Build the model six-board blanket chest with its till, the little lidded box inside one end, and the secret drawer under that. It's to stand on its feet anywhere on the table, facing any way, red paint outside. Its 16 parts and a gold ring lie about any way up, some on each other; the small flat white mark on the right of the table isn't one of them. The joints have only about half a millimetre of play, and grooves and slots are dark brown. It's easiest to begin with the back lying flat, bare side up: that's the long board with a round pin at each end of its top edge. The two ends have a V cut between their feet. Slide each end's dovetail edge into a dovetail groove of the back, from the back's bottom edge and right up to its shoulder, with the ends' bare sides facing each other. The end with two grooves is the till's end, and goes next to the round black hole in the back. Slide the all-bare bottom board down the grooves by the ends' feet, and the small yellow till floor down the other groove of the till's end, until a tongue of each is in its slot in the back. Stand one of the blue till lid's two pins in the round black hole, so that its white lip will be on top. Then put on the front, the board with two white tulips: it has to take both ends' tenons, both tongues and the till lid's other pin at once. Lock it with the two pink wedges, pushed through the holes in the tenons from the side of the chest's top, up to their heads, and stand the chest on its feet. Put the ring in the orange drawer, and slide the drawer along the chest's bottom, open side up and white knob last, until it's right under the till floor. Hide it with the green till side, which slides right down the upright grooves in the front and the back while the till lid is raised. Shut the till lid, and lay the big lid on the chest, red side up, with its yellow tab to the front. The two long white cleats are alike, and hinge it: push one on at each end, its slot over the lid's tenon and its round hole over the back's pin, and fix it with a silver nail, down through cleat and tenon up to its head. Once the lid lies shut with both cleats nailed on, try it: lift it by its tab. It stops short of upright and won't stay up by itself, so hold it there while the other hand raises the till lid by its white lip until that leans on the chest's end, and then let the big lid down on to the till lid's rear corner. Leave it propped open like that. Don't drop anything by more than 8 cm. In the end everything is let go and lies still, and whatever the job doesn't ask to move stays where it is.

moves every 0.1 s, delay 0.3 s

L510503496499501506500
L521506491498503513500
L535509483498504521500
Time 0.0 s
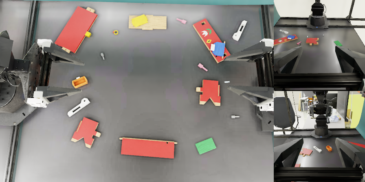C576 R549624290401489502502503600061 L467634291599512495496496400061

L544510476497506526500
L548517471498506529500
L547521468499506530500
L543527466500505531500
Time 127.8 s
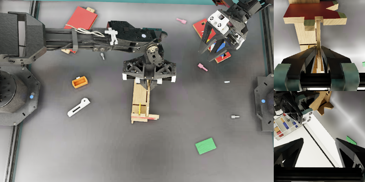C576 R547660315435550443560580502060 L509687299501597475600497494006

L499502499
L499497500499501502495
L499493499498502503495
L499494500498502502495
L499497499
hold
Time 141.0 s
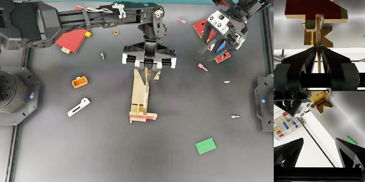C576 R547660315435550443560580502060 L507680300493576436599500490006

L501498499
L501498499
L501498499
hold
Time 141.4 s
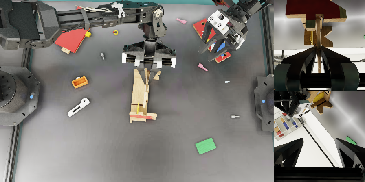C576 R547660315435550443560580502060 L507679300494577436599499489006

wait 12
L500502501497499500495
L500502501493499500495
L500504502491499500495
L499508505490498501495
L499512507489498501495
L498513507489498502495
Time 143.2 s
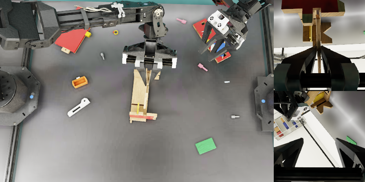C576 R547660315435550443560580502060 L507677299495574433599497489006

L498513506489498502495
L499512505489498502495
L499515504491498503495
L499516504494499502495
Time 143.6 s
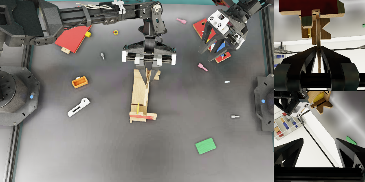C576 R547660315435550443560580502060 L507677299496567426599495490006

L498517504496499502495
L499518504498499502495
L498516504498499503495
L498517504498498503495
